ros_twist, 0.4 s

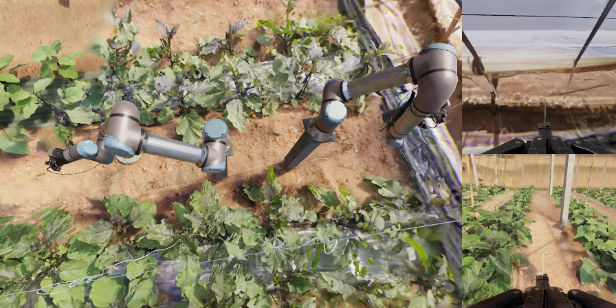R 6 -1196 885, 0 -91 -41, -100 0 0, 1. L 42 960 917, 4 92 -38, 100 -5 0, 1. Camera 475 -292 2102, -30 4 -95, 14 99 0

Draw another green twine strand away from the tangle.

right_twist: {linear: {x: -0.018, y: 0.077, z: 0.288}, angular: {x: -0.16, y: 0.02, z: -0.04}}
right_gripper: {position: 0.000}
left_twist: {linear: {x: -0.006, y: -0.031, z: 0.260}, angular: {x: 0.13, y: -0.01, z: 0.02}}
left_gripper: {position: 0.000}
